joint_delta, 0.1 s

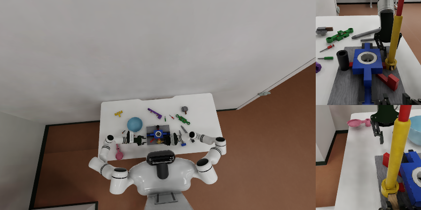R joints 30 85 22 80 -54 26 -95, 222 -44 56, 0 71 -70, 100 -1 -1, 14. L joints -16 -90 120 59 -114 -68 112, 244 131 84, -1 -79 -62, -100 2 -1, 30. Camera 74 11 1396, 36 -2 -93, -10 -100 -1

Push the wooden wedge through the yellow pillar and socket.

R502500499500499499502486 L500500500500500500500501
